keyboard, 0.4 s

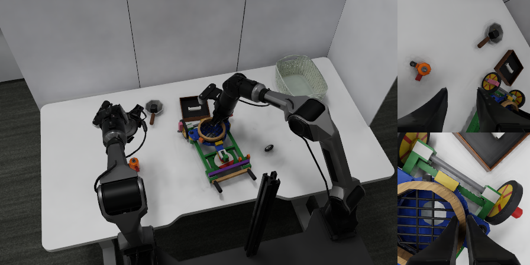R 71 1137 871, -19 97 13, 56 0 83, 8. L -200 1020 742, 9 88 47, 51 -44 74, 31. Camera 1231, 0 81 58, 100 0 0

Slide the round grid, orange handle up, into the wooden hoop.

R> f1 x8
